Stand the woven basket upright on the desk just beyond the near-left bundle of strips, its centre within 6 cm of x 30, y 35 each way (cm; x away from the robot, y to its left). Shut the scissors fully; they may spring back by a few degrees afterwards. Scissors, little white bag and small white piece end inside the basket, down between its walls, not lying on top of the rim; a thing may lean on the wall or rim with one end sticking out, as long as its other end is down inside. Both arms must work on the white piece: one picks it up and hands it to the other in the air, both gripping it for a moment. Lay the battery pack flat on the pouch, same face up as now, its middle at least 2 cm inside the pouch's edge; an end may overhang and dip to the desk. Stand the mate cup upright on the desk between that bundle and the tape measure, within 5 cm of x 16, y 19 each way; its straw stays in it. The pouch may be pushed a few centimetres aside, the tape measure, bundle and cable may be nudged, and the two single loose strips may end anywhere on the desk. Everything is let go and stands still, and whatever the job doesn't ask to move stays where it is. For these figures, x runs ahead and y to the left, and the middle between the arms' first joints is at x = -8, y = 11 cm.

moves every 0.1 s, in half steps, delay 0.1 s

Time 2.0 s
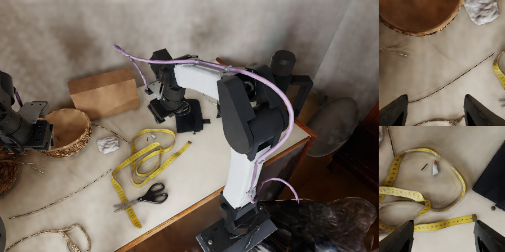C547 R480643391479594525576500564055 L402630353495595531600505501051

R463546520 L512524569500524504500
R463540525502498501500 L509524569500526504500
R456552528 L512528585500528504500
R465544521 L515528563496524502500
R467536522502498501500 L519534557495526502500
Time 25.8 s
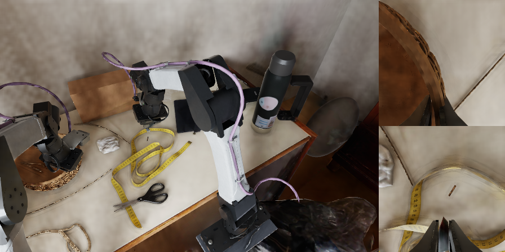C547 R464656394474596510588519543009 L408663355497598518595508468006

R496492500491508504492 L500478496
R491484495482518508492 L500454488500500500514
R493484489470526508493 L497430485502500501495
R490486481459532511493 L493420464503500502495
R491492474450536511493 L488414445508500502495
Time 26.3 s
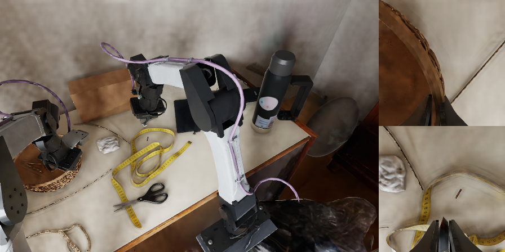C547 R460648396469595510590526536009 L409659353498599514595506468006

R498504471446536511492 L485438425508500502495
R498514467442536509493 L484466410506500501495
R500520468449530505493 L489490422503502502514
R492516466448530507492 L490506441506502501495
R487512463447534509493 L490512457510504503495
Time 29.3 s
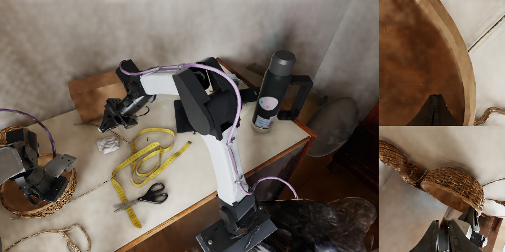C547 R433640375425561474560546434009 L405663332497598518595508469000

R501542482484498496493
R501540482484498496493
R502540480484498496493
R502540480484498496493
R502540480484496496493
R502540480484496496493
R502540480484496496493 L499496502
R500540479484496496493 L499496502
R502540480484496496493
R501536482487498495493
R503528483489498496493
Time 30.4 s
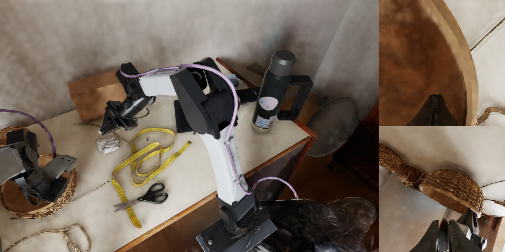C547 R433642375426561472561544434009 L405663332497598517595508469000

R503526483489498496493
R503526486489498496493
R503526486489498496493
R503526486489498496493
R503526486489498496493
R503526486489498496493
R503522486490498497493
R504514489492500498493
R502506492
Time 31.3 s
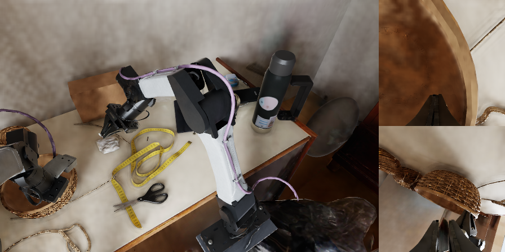C547 R433645373427561469562540433009 L405663332497598518595509469000

R500502496
R500502496
hold
hold
hold
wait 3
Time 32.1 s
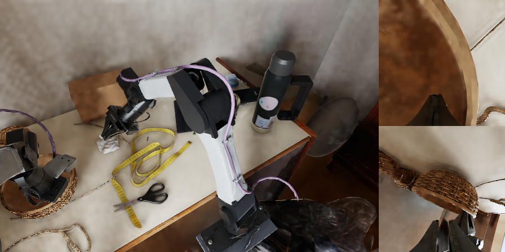C547 R434646372427561468562539432009 L405663332497598518595509469000

R499496502
R499496502
L496494502
L494488503
L489470507506506497500
L485456510511510497500
L489440512522520494500
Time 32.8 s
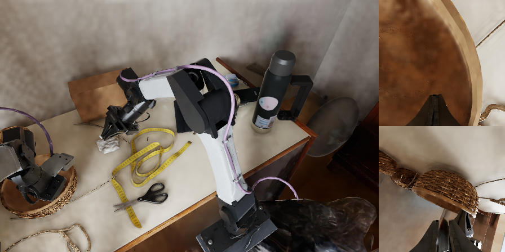C547 R434646372427560468562539432009 L403660332497598519595509469000

L496432511530526492500
L506430513536534488500
L512430519540538486500
L531442531542542487500
L544450544543542485500
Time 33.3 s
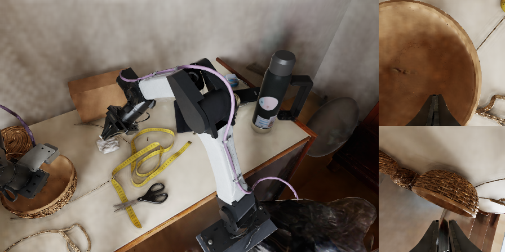C547 R434646372427560468562539432009 L401647334506592539590512458000

L559456561546542487500
L567462572547542485500
L574468576549540486500
L579470579549540486500
L578474577549540486500
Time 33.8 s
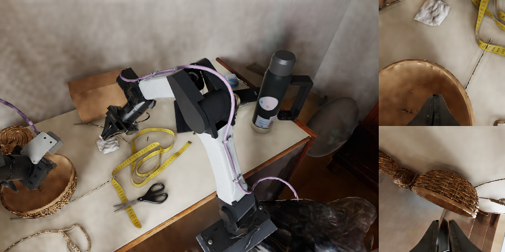C547 R434646372427560468562539432009 L410640345523578558581518444000

L569474573548538488500
L551484556537530491500
L545500551535530490500
L542512544534528489500
L540518539531528490500
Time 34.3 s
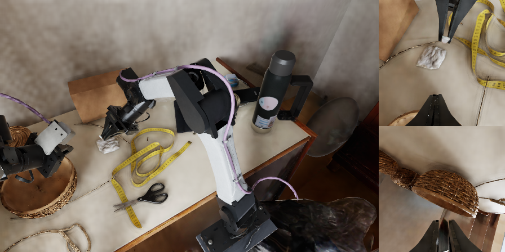C547 R434646372427560468562539432009 L418636355536562570573528437000

L538516535530526492500
L534510533529524493500
L532510529526522494500
L530514524522522494500
L528514520519520495500
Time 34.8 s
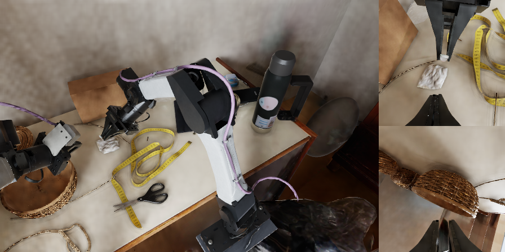C547 R434646372427560468562539432009 L422637361545551573568534435000

L527516518519520495500
L528516516519518495500
L526516510514516496500
L524516507509512496500
L521514503506510497500
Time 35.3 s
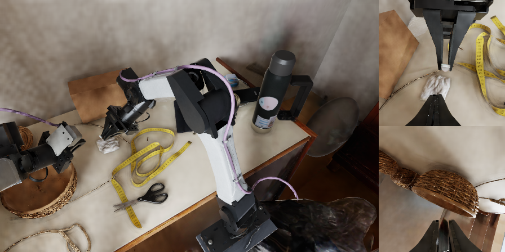C547 R434646372427560468562539432009 L423637363550544575565539434000

L520516502504510498500
L519518499502508497500
L519520499500508496500
L518520501499508497500
L519520499499508497500
L516520500499508497500
L516520500499508497500
L516520500499508497500
L516520500500508496500
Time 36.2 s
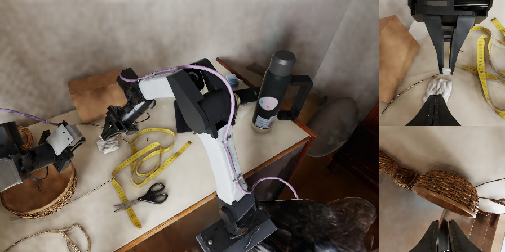C547 R434646372427560468562539432009 L423637363550543575564540434000

L516520500500506496500
L514516499499506497500
L513510501
L512510500
L512510500
L512510500
L512510500
L512510500
L510510499
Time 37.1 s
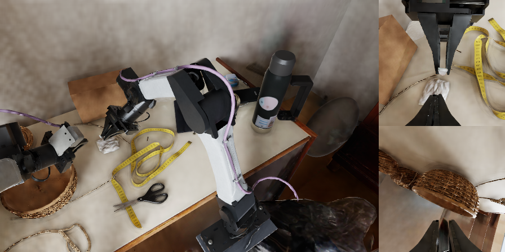C547 R434645372427560468562539432009 L425638364553543574563539433000

L505508498
L501504498
hold
hold
hold
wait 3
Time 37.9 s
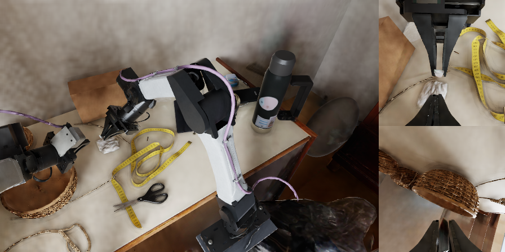C547 R434645372427560468562539432009 L426639364554542573562539432000

hold
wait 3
L503502502500500500530
L504502505500500500530
L508504509500500500520
L513504514
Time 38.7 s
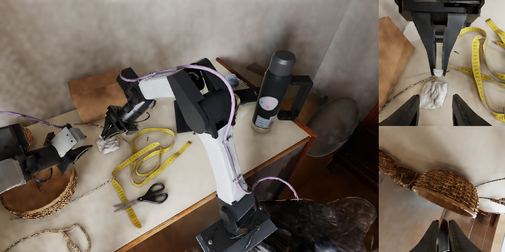C547 R434645372427560468562539432009 L426639364554542573562539432030

L515504518
L513504521
L510504527
L508504530500494500500
L506502531500492500500
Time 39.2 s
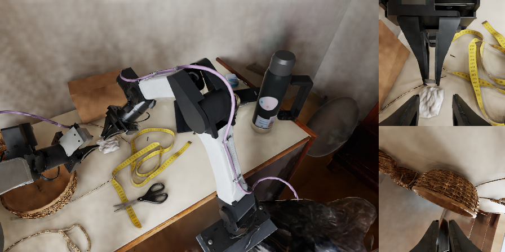C547 R434645372427560468562539432009 L430642366556542571560538430030

L500496525502492501500
L495494525501492503500
L497494526501492503500
L499498527501494503500
L499494527501494503500
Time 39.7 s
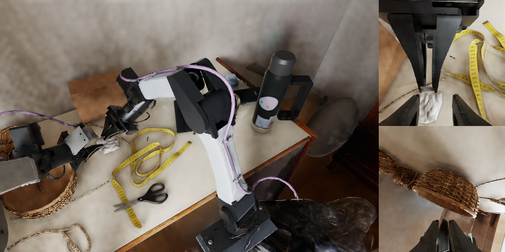C547 R434645372427560468562539432009 L432644368556542571560538430030

L496490528503494502500
L497486526503494502500
L496486523503494502500
L495486520503494502500
L494486519502494501500
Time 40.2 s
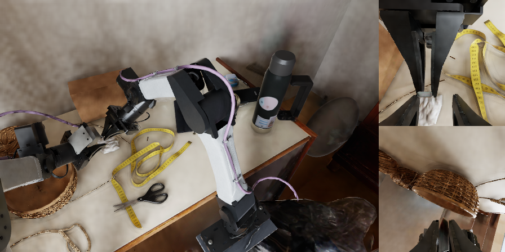C547 R434645372427560468562539432009 L433645370556542571560538430030

L493486517502494501500
L493488517501494503500
L493486517501494503500
L493486517501494503500
L491486516501494503500
L491488516501494503500
L491488516501494503500
L492488514501494503500
L492488514501494503500
L492488514501494503500
L492488514502494501500
L492488514502494501500
L493488512
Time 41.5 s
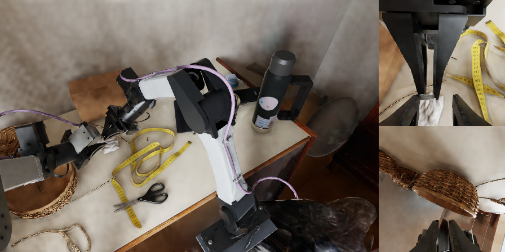C547 R434645372427560468562539432009 L433644370555542572561538431030

L493488512
L493488512
L494490510
L498492508
L496494507
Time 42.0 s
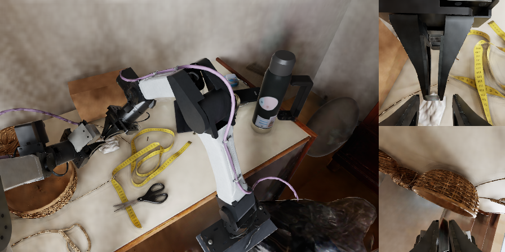C547 R434645372427560468562539432009 L432644371555542573562538431030

L499494506
L497494505
L497494505
L497494505
L498496503
L498496503
L498496503
L498496503
L498496503
L499498502
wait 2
L499498502500500500478
L499498502500500500478
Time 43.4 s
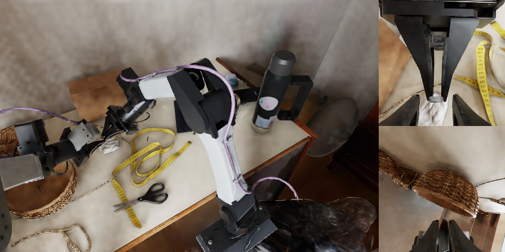C547 R434645372427560468562539432009 L432643371554542573562539432019

L499498502500500500490
hold
hold
hold
hold
hold
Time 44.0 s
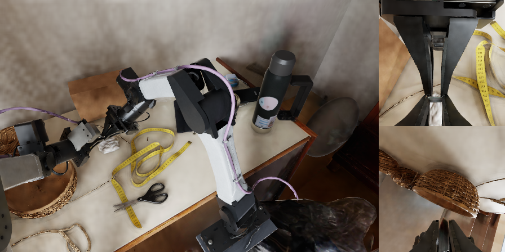C547 R434645372427560468562539432009 L432643371554542573562539432011

hold
hold
R500500500500498500540
R500500500500498500540
R502498501504494500540 L496498495496496500500
R505496503509490500540 L494500485490494497500
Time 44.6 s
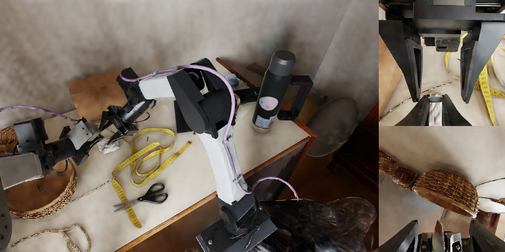C547 R434645372427560468562539432053 L432642372554542573562540432011

R507494504520480502537 L485496473479486493500
R510496506527472501518 L481488461471480490500
R515498506533466503500 L471478454463474488500
R518506508537462500500 L461474451459470488500
R524516507539458497500 L448486445455466486500
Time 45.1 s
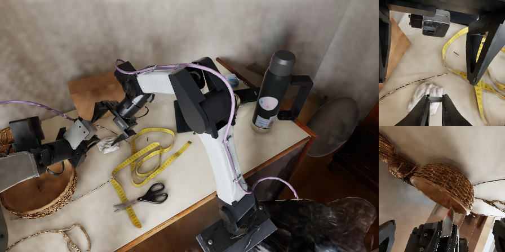C547 R434640373429562466569552450089 L428640368548550572570527434011

R526522508540458495500 L442502440452466484500
R526528508538456494500 L435514433448466482500
R528534507539456492500 L432516434448466482500
R526536510539456492500 L434514435448468482500
R525536512539456492500 L437518432446468481500
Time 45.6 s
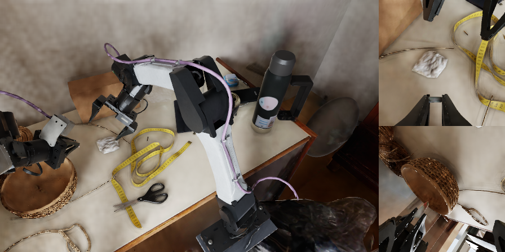C547 R436637373436569466576563484089 L414639360537564567585506447011

R522538517539456492500 L438526430446468478500
R518542522538456494500 L440536427444468477500
R516548525538456494500 L442538424442468476500
R513550526539456492500 L444534425444470477500
R512550527541456493500 L451534428444470477500
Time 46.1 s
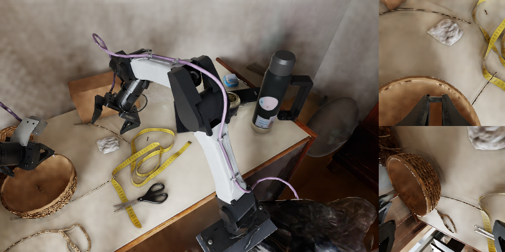C547 R438638377443576469575563520089 L398640352530578555594487467011

R511548529541456493500 L457540430445470476500
R512548532540456495500 L476560433445468476500
R509548533540456495500 L489574439445468476500
R509548533540456495500 L502584448448470478500
R507548532541456493500 L505584459454472481500
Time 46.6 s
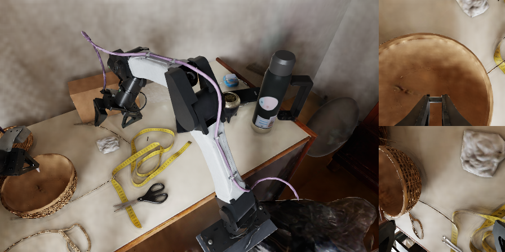C547 R438641382449583476564555553089 L390650345530588537595471492011

R506548531538454494500 L511576472465478485500
R500548528538452494500 L517568482474484490500
R496550523534450492500 L524560491483490493500
R493550517531448490500 L531560494488496493500
R491550511527446488500 L530554492488498493500
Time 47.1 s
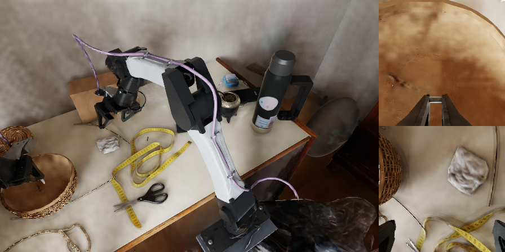C547 R437644387454587483546540579089 L391661344530591530594467505011

R493552508527444485500 L525546489491498492500
R497554505525444484500 L520532486491498495500
R498554503523444483500 L518524480492500493500
R498554503523444483500 L518518480492500493500
R500554504522444482500 L520518477491500492500
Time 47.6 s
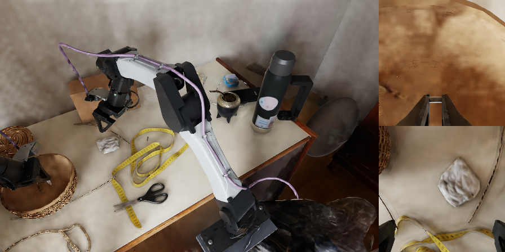C547 R433647390462591486515521597089 L391665346529591530594468506011

R501556503522444482500 L521518475491500492500
R501556503522444482500 L521518475489502491500
R503558502523444481500 L521518475489502491500
R501556503523444481500 L521516475491502492500
R501558503522446482500 L521516475491502492500
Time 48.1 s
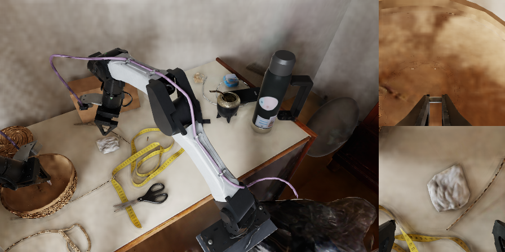C547 R430650391469595490486505599089 L391665346529591530594468506011

R501560503520448481500 L521516475491502492500
R504568500513460482500 L521516475491502492500
R504570500507472483500 L521516475491502492500
R506568497503482483500 L518512480491500492500
R505564498502486485500 L512506486493500496500
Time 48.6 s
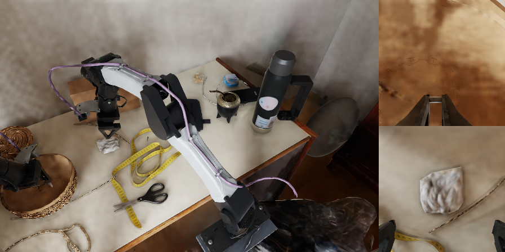C547 R429655392475597494464497593089 L392666344531591528594466507011

R504556498501490487500 L509502492
R502554497500494488500 L508502493
R501552498497496489500 L508502493
R501556498497498489500 L506502494
R502556497497498489500 L506502494
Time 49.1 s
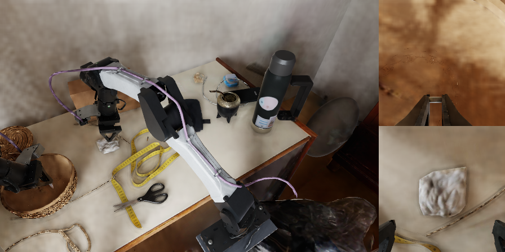C547 R428658392477597494461497592089 L393667344531591528594466507011

R507552492495498488500 L506502494
R507546495497498489500 L506502494
R507546495497498489500 L506502494
R507546495497498489500 L505500496
R507546495497498489500 L505500496
R507544495497498489500 L503500495
R507546495497498489500 L503500495
R507538495496500491500 L503500495
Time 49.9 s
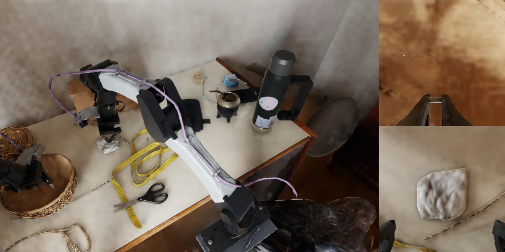C547 R428661391479598493460498592089 L393667344531591527594466507011

R506526497498500495500 L503500495
R505522498 L503500495
R505522498 L503500495
R506518497498500495500
R506518497498500495500
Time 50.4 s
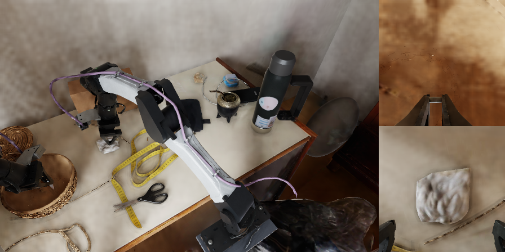C547 R428662391479598493460498592089 L393667343532591527594466507011

R506518497498500495500
R506518497497500494500
R506518497498500495500
R506518497498500495500
R507520495497500494500
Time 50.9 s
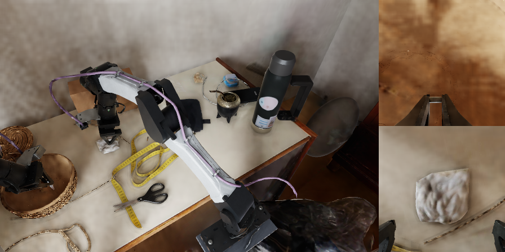C547 R428662392479598493460498592089 L394667343532591526594465507011

R509520496497500494500
R509520496497500494500 L499498502500500500540
R507520495497500494500 L499496502500502500540
R506526494497500494500 L499476497500508504533
R503534495496500495500 L500456496498514508511
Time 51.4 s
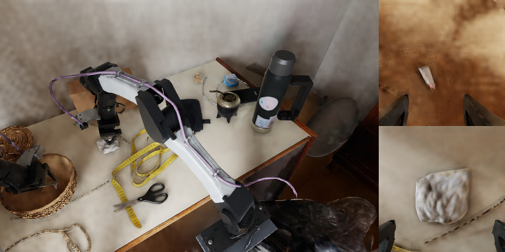C547 R428662392479598493460498592089 L394667342532591525593465508055

R499544493 L502428492499524513506
R496554491 L499402493501532519500
R496560486494500494500 L501394489502534522500
R496566486494500494500 L512404467499538522500
R497570485494500494500 L524422442493542524500
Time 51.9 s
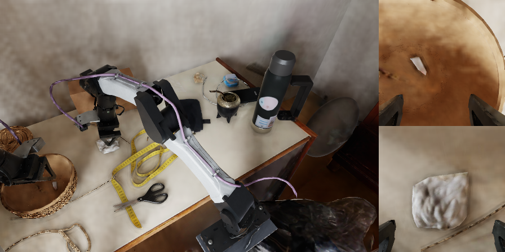C547 R426666391479597494459497591089 L395652340527595518596475492060

R500562488496500495500 L525444440492536518500
R501556489495502497500 L528460431492536518500
R501552489495502497500 L530476423492536518500
R501546489495502497500 L533482418492536518500
R500540491 L532482419495538520500
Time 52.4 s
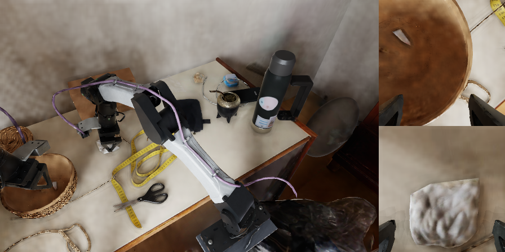C547 R426671391479597493459497591089 L402647327520598508595482475060

R501538489495502497500 L530486423496540523500
R504538489494502494500 L527494428497538521500
R507536488494502494500 L524502433497536521500
R507534488494502494500 L518506444498532520500
R507532488494502494500 L513508452499528518500
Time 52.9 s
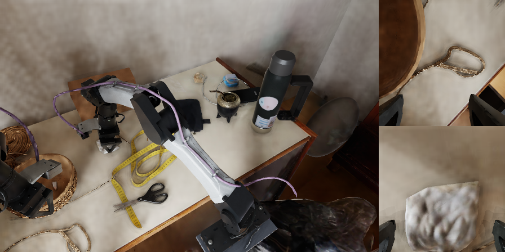C547 R425672391478597494459496591089 L409646312511599500590490457060

R509532489492502493500 L508506465500526516500
R510532487492502493500 L505506475501522514500
R510530487492502493500 L504504481502518513500
R507530488494502494500 L501502487503514511500
R507530488494502494500 L500500488502512508500
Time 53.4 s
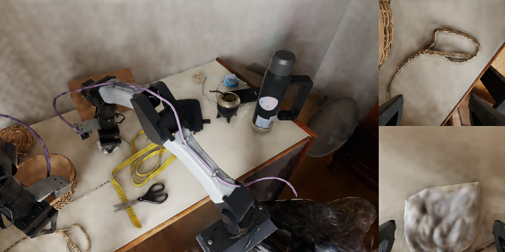C547 R425673391478597494459496591089 L413648305505600497585495447060

R507530488492502493500 L499500490503512506500
R510530487492502493500 L500500491503512506500
R510530487492502493500 L501500489503512506500
R509526489494502494500 L501500494503510506500
R509526489494502494500 L498498499502508505500
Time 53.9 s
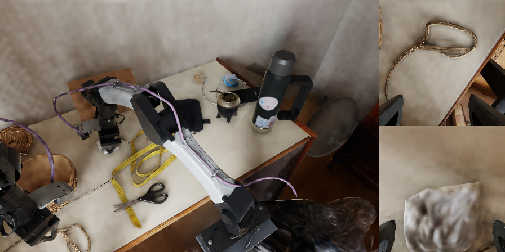C547 R425673391478597494459496591089 L414649302502600497582497443060

R509526489494502494500 L496498502502506504500
R509526489494502494500 L495496504502506504500
R509526489494502494500 L495496504503504502500
R507526488494502494500 L495496504503504502500
R506522490494502494500 L495496504
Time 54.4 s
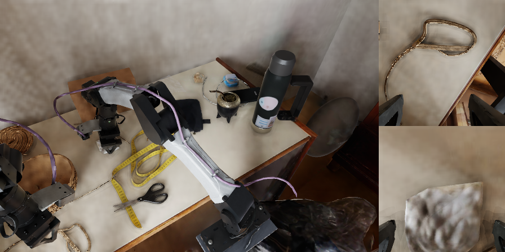C547 R426675390479598493459498591089 L414649301501600496581497442060

R504514493 L495496504
R503510495 L495496504
R503510495 L495496504
R503510495 L495498504
R503510495 L497498505
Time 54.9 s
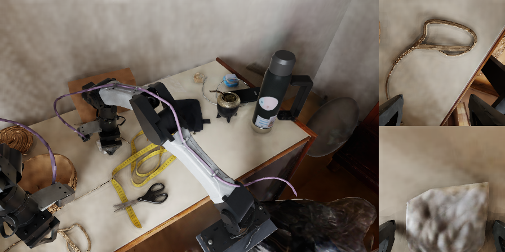C547 R426675390480598493460499591089 L414648302501600497580498441060

R503510495
R503510495
R503510495
R503510495
R503510495
R503510495
R503510495498500499472
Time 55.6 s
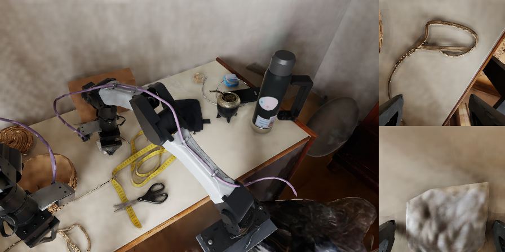C547 R426675390480598492460499592089 L413648302500600498580498440060

R503512495498500499472
R501512498500500500485
R503512499501500498495
R503512499501500498495
R503512499501500498495
R503512499501500498505
R503512499
R503512499
R503512499
R503512499
R503512499
R503512499
R503512499
R505512498
R505512498
R505512498
R506512497
R506512497
R507502495499502497500
R510490494499504497500
R514462492499512497500
